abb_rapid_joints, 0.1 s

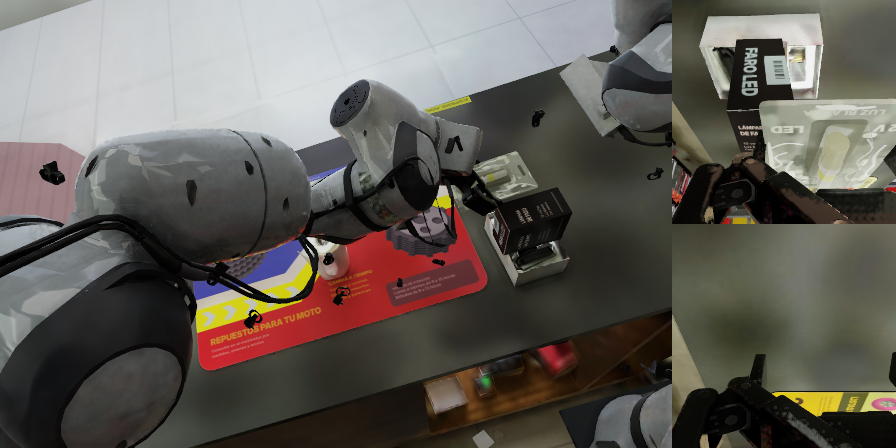R joints 26 -16 -40 -144 -42 127 103, 419 -517 222, -2 -37 -93, 100 -2 -1, 88. L joints -25 24 -27 -115 -38 159 73, 423 -236 185, 0 -58 -82, 100 1 -1, 82. Camera 0 0 876, 54 4 -84, -23 -95 -19
T_ROB_R: MoveAbsJ [25.6,-16.4,-39.7,-144.1,-42.1,127.1,103.1], vmax, fine, tool0;
T_ROB_R: g_MoveTo 87.8;
T_ROB_L: MoveAbsJ [-25.1,23.9,-27.0,-114.6,-38.1,158.8,72.9], vmax, fine, tool0;
T_ROB_L: g_MoveTo 82.3;

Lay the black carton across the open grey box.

T_ROB_R: MoveAbsJ [25.5,-15.5,-40.2,-143.5,-41.8,127.8,102.0], vmax, fine, tool0;
T_ROB_L: MoveAbsJ [-28.3,25.3,-26.4,-113.3,-35.6,159.7,69.5], vmax, fine, tool0;
T_ROB_L: g_MoveTo 81.5;
